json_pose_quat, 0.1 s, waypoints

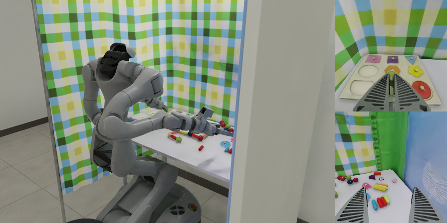R 326 -421 176, 88 -32 -35, -35 -94 -2, 119. L 585 215 77, 83 10 -54, 11 -99 0, 11. Camera -1012 -1138 825, 72 60 -34, 64 -77 0
{"right": {"position": [0.326, -0.421, 0.176], "rotation": [0.093, 0.808, -0.150, 0.563], "gripper": 0.119}, "left": {"position": [0.585, 0.215, 0.077], "rotation": [0.028, -0.877, -0.049, -0.477], "gripper": 0.011}}

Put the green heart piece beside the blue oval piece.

{"right": {"position": [0.326, -0.420, 0.176], "rotation": [0.093, 0.808, -0.151, 0.562]}, "left": {"position": [0.586, 0.213, 0.080], "rotation": [0.027, -0.878, -0.049, -0.475], "gripper": 0.007}}
